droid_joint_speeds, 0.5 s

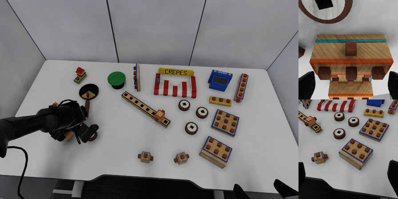R joints 2 -1 -26 11 64 -5, 103 -263 227, 82 21 -53, 19 -98 -10, 99. L joints -18 97 -45 47 45 66, 304 326 66, 24 45 -86, -88 48 0, 88. Camera 20 -8 695, 56 4 -83, 7 -100 0

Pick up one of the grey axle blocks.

[0.00, 0.00, 0.00, 0.00, 0.00, 0.00, 0.00, -0.07, -0.09, -0.03, -0.05, 0.08, 0.03, 0.11]
